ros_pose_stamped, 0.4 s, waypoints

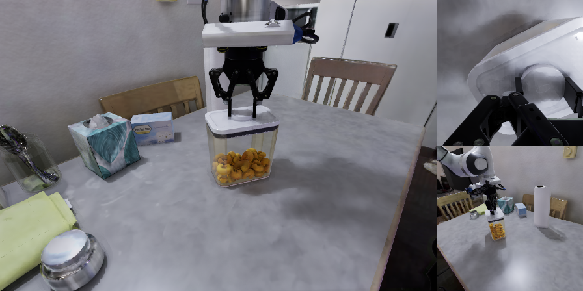R 644 76 173, -1 0 -100, 82 57 0, 50. Camera 372 433 357, 60 -61 -52, -73 -69 -3
pose: {position: {x: 0.6437, y: 0.0762, z: 0.1729}, orientation: {x: -0.466, y: -0.885, z: 0.000, w: 0.004}}
gripper: {position: 0.0498}

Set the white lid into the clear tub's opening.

pose: {position: {x: 0.6404, y: 0.0770, z: 0.1732}, orientation: {x: -0.469, y: -0.883, z: 0.001, w: 0.001}}
gripper: {position: 0.0101}
